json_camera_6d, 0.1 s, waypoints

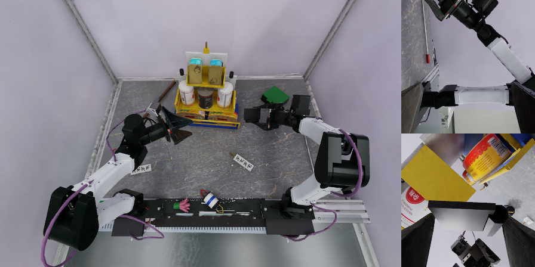R 252 -82 864, -58 -21 79, -1 97 25, 64. L -46 -24 712, 87 -40 29, 7 -48 -87, 84. Camera 857, -3 -49 -87
{"right": {"position": [0.252, -0.082, 0.864], "rotation": [0.817, -0.138, 0.560, -0.008, 0.968, 0.250], "gripper": 0.064}, "left": {"position": [-0.046, -0.024, 0.712], "rotation": [-0.490, -0.780, 0.390, 0.069, -0.481, -0.874], "gripper": 0.084}}

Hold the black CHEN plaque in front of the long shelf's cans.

{"right": {"position": [0.199, -0.093, 0.807], "rotation": [0.694, -0.369, 0.619, 0.007, 0.863, 0.506], "gripper": 0.024}, "left": {"position": [-0.023, -0.021, 0.711], "rotation": [-0.368, -0.812, 0.454, 0.025, -0.496, -0.868], "gripper": 0.084}}
